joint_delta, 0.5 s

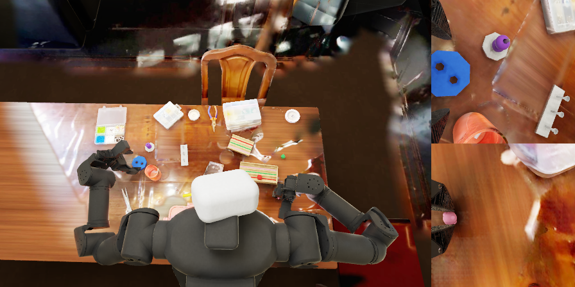R joints 8 -68 28 -122 55 -33 68, 211 -290 16, 0 0 -100, 23 97 0, 17. L joints 10 40 16 -96 -16 22 -77, 378 422 54, 27 -42 -87, -85 -53 0, 88. Camera -5 8 1345, 35 1 -94, 2 -100 -1

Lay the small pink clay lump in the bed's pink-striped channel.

R497453463438417520546493 L500500500500500500500501
